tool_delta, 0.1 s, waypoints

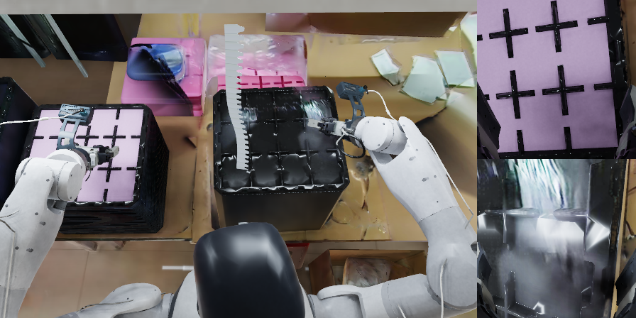R 241 878 508, -38 74 56, 91 42 6, 114. L -381 806 408, -3 74 67, 99 11 -7, 109. Camera 1216, -1 91 42, 100 1 0

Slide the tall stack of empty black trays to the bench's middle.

R493478502504499498494 L500500500501499500498
